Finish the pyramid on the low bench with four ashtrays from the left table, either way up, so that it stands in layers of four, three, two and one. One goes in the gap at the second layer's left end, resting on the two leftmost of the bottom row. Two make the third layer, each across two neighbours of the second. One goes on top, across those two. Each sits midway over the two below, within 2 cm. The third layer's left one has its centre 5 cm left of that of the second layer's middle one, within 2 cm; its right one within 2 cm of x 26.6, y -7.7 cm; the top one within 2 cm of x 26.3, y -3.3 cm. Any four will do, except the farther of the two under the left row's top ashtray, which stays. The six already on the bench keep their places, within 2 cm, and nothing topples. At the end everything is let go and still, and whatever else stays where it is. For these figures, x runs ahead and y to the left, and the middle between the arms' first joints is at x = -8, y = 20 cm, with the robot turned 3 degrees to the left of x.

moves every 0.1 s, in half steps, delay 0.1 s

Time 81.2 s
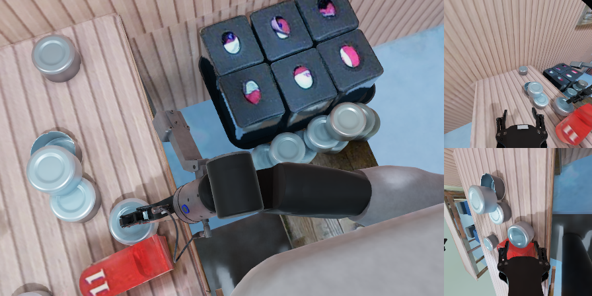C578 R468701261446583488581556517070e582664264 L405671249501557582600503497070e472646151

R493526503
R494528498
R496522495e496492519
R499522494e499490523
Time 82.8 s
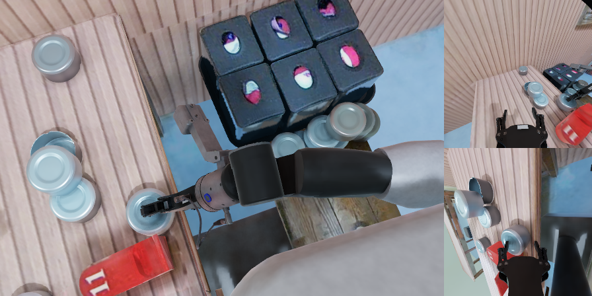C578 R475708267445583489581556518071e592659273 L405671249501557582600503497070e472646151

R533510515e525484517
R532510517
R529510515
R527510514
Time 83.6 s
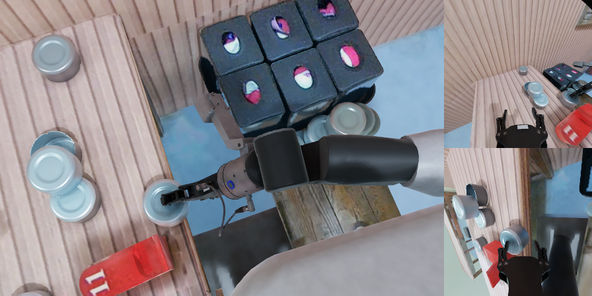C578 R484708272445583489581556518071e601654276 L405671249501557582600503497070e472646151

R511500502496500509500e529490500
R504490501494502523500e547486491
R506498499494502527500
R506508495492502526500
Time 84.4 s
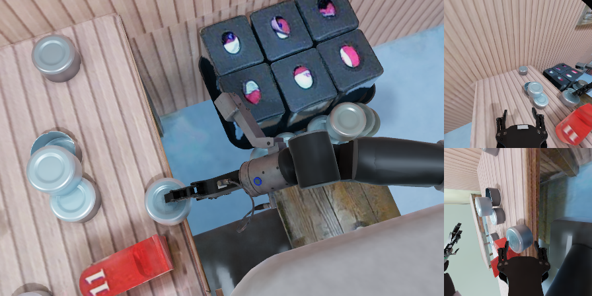C578 R483706272423562485561578513071e613652272 L405671249501557582600503497070e472646151

R507516497494502515500
R498508499495502525500
R506516499496502517500
R505518496494502515500
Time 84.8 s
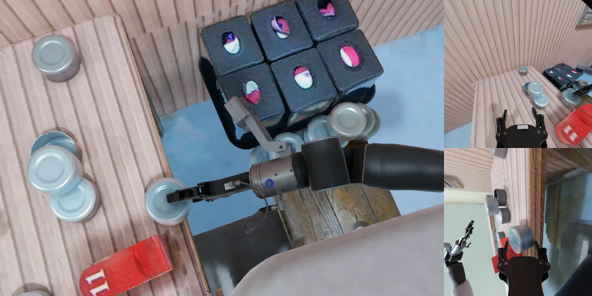C578 R483707271415550484549587510071e616651269 L405671249501557582600503497070e472646151

R499510494493502524500
R503516495494502515500
R505514493
R501506496
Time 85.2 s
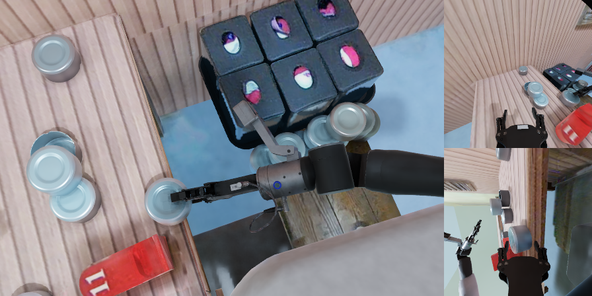C578 R483709271409538484537593507071e617652267 L405671249501557582600503497070e472646151

R501504496
R501504496
hold
hold
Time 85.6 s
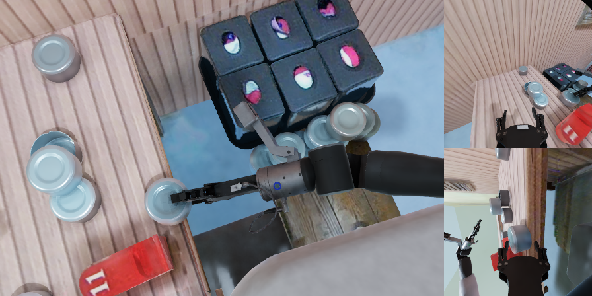C578 R483709271409538484537593507071e616652267 L405671249501557582600503497070e472646151

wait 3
R497500501
R494502501
R493502503
R494500501
R496498502502500501460
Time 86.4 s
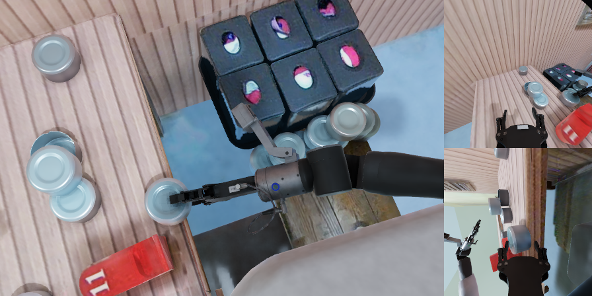C578 R483710271409538484537593506071e616653266 L405671249501557582600503497070e472646151

R498498503502500501460
R499500504500500500460
R499502504500500500460
R499502504501500498460
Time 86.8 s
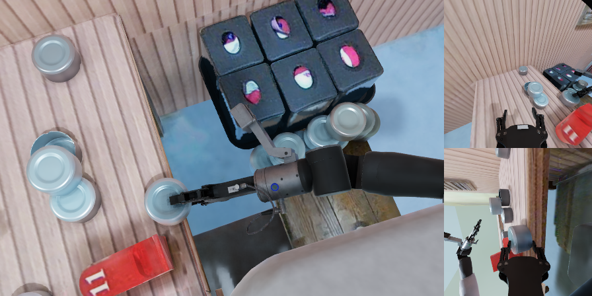C578 R482709270409537483537593506057e616653266 L405671249501557582600503497070e472646151

R501502503501500498460
R502494501
R502486501
R502464501
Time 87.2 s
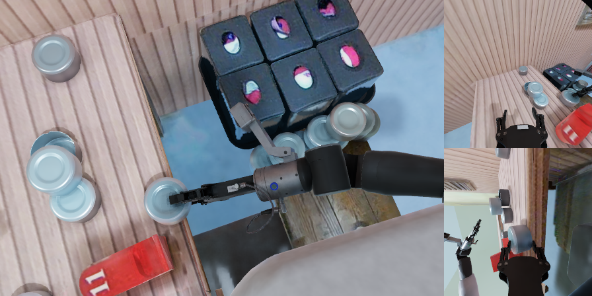C578 R482709271409538483538592507057e616653267 L405671249501557582600503497070e472646151

R499442504
R498420506
R498410506
R498438503
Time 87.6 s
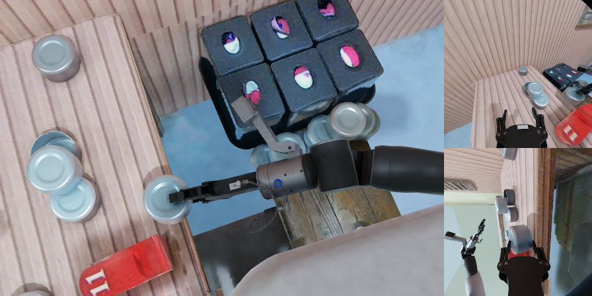C578 R483699270410539483539592506057e619650268 L405671249501557582600503497070e472646151

R497472505
R498494503
R498492503
R498492503
R498492503
R499494502
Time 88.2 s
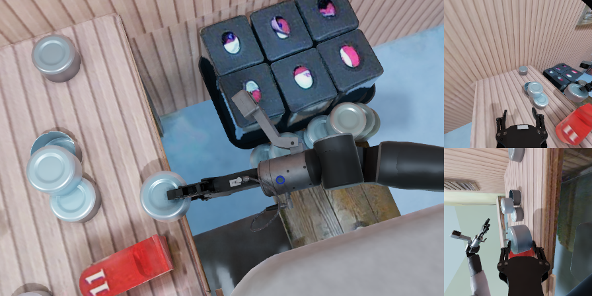C578 R483694271409538483538592507057e620649268 L405671249501557582600503497070e472646151

R499496502
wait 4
R498500506498506503490e502502494
R499506526490520508490e505508479
R507522551483536510490e507516458
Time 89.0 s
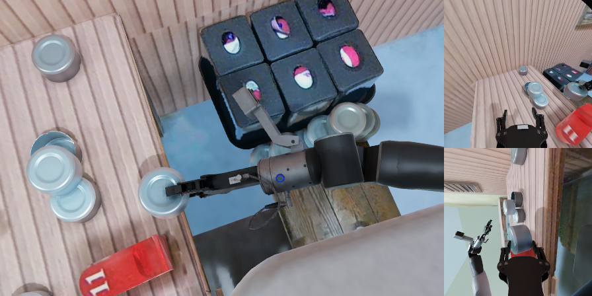C578 R482693273407535487535594504057e621649267 L405671249501557582600503497070e472646151

R525544577478554511490e510520439
R553566597477568513490e514520423
R595592602480578508490e517516408
R640616593484584499490e520508400
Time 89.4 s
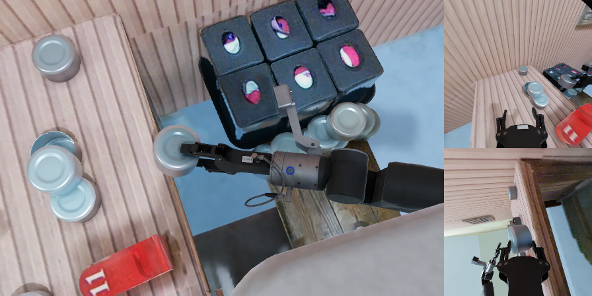C578 R489700292406525522521596480057e623652256 L405671249501557582600503497070e472646151

R680630570490582490490e521500398
R707630538495576482490e520490400
R716620507498568474490e517484408
R699596482500554471490e515480421
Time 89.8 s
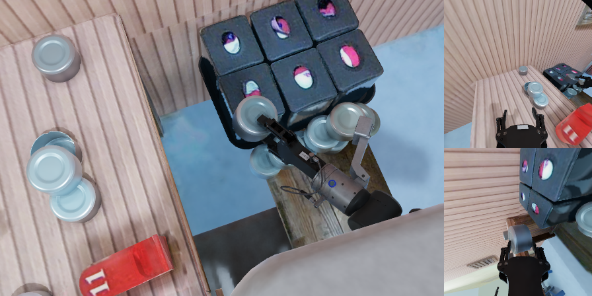C578 R525721308435531569511594469057e626652237 L405671249501557582600503497070e472646151

R658568470503538475490e512482440
R599542473501522484490e506488463
R541522482498508492490e502494482
R510508492
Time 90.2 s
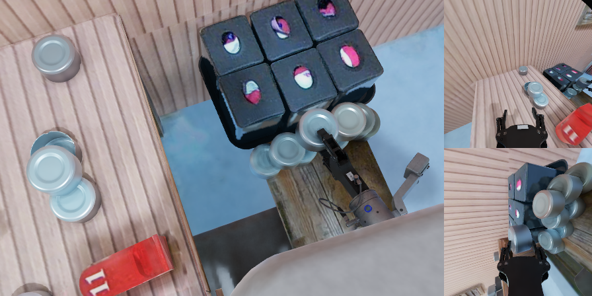C578 R552732305458537583516593467057e629649227 L405671249501557582600503497070e472646151

R503504495
R501502496
R501502496
R501502496
R501502496
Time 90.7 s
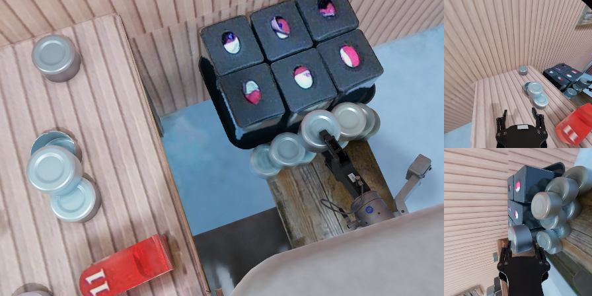C578 R553733305458537583517593467057e629649227 L405671249501557582600503497070e472646151

hold
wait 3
R499512502
R498524503
R497530508
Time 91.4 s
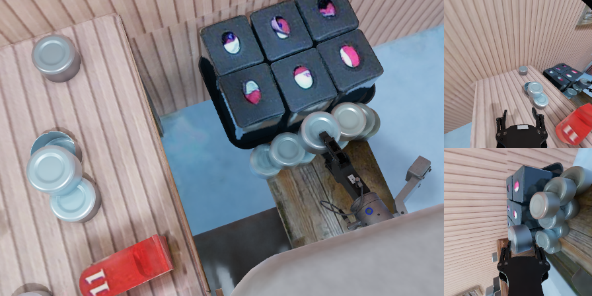C578 R553735304459538583517593466057e628650226 L405671249501557582600503497070e472646151

R494530508
R494530508
R494530508
R495522507
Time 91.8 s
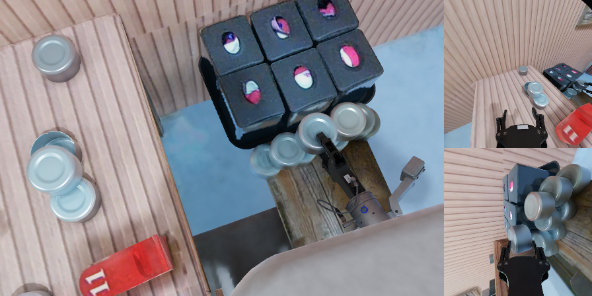C578 R552741306459538583517593466057e624653227 L405671249501557582600503497070e472646151

R495522507
R494526505
R494530505
R495528507
